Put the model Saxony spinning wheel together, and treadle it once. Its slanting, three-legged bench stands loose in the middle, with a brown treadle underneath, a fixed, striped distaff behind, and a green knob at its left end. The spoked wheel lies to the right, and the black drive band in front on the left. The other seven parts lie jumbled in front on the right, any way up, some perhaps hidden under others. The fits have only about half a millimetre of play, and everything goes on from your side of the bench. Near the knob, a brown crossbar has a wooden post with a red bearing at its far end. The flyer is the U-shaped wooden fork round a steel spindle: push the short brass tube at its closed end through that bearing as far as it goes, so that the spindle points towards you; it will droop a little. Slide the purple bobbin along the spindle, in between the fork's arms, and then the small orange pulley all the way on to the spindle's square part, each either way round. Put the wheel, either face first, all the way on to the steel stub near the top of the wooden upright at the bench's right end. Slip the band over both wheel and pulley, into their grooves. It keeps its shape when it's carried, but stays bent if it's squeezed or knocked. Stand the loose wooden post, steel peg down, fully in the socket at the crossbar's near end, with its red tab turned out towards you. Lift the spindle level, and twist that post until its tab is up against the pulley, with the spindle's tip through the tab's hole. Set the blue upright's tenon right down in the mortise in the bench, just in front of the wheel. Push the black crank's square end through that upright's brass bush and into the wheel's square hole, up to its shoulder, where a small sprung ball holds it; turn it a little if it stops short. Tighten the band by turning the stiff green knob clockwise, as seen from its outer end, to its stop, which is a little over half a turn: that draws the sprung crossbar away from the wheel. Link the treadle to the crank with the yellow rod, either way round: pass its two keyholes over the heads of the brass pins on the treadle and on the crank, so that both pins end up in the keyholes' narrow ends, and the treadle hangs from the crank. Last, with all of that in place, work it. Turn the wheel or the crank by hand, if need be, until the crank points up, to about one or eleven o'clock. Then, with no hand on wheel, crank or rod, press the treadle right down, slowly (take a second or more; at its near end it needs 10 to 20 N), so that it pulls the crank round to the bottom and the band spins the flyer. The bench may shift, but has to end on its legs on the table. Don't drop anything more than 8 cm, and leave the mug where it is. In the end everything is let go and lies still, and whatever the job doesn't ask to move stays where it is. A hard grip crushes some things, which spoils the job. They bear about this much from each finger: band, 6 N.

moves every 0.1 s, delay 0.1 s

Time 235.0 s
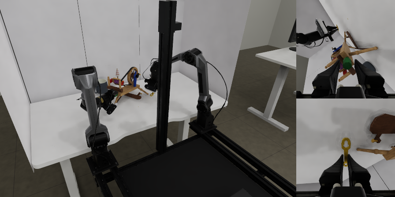C530 R513662558496593537413479544009 L452646520546518587443581513041

R484492499500528534491 L491494482497499495500
R484490501498528535491 L490494478492496488500
R485489503497527536491 L491496479487494482500
R485487503496526537491 L494498483483491475500
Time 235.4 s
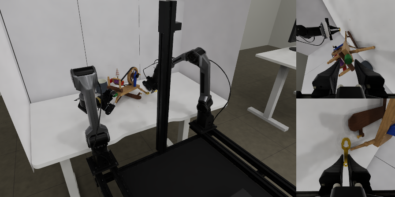C530 R508661558478588541442454568009 L450644515545518588449586509041

R484485503494524537491 L495501485479489470500
R484484502492523538491 L496503487477487467500
R484484502490521538491 L498504488476486465500
R486485500487521539491 L498503489476486464500
